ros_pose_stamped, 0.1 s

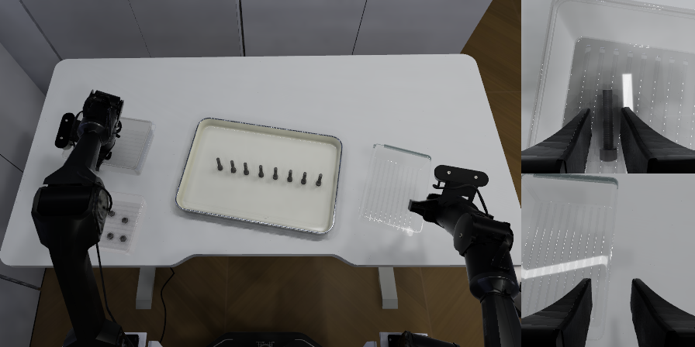R 279 -356 121, 56 -12 -82, -21 -98 0, 29. L 452 410 20, 2 41 -91, 100 -2 1, 22. Camera -14 -14 869, 44 2 -90, 1 -100 -2
right_pose: {position: {x: 0.2793, y: -0.3556, z: 0.1213}, orientation: {x: 0.949, y: -0.099, z: 0.297, w: 0.031}}
right_gripper: {position: 0.0289}
left_pose: {position: {x: 0.4518, y: 0.4102, z: 0.0195}, orientation: {x: -0.699, y: -0.683, z: -0.154, w: 0.146}}
left_gripper: {position: 0.0221}

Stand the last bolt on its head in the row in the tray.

right_pose: {position: {x: 0.2794, y: -0.3557, z: 0.1215}, orientation: {x: 0.949, y: -0.098, z: 0.298, w: 0.032}}
right_gripper: {position: 0.0297}
left_pose: {position: {x: 0.4518, y: 0.4102, z: 0.0195}, orientation: {x: -0.698, y: -0.684, z: -0.155, w: 0.145}}
left_gripper: {position: 0.0200}
